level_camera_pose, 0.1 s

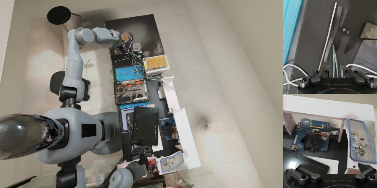R 71 860 -160, 55 81 18, 31 -1 -95, 102. L -185 1111 801, 18 98 11, -52 0 86, 24. Camera 1165, 0 96 29, 100 0 0
R518715210555581518531499405102 L454778450518598511448500586024

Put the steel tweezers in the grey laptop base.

L454779451518598511448500586025
